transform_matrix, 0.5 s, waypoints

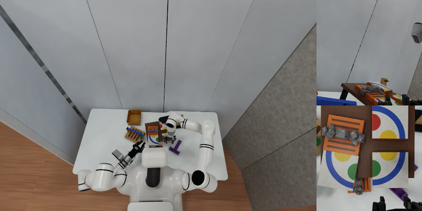R 325 -90 178, 0 0 -100, 23 -97 0, 40. L 308 110 170, 79 -61 1, -57 -73 37, 27. Camera -158 -34 1384, 55 3 -83, 4 -100 -1
right matrix: 0.973 0.231 -0.003 0.325 0.231 -0.973 0.004 -0.090 -0.002 -0.005 -1.000 0.178; gripper: 0.040
left matrix: 0.216 -0.572 0.791 0.308 0.296 -0.734 -0.611 0.110 0.930 0.366 0.011 0.170; gripper: 0.027

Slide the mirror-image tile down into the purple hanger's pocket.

right matrix: 0.973 0.230 -0.003 0.325 0.230 -0.973 0.005 -0.090 -0.002 -0.005 -1.000 0.178
left matrix: -0.143 -0.524 0.840 0.295 -0.185 -0.820 -0.542 0.102 0.972 -0.233 0.021 0.157; gripper: 0.028
